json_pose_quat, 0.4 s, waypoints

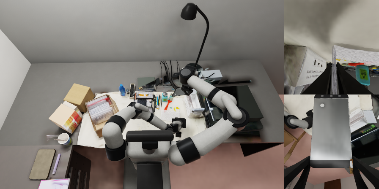R 352 -267 400, -10 -16 -98, 86 -52 0, 72. L 301 -260 48, 63 -24 -74, 17 97 -18, 10. Camera -182 25 1226, 52 0 -85, -2 -100 -1
{"right": {"position": [0.352, -0.267, 0.400], "rotation": [0.046, 0.866, 0.490, -0.084], "gripper": 0.072}, "left": {"position": [0.301, -0.260, 0.048], "rotation": [0.342, 0.050, 0.932, -0.113], "gripper": 0.010}}

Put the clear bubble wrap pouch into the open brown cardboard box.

{"right": {"rotation": [0.046, 0.867, 0.490, -0.085], "gripper": 0.031}, "left": {"gripper": 0.005}}
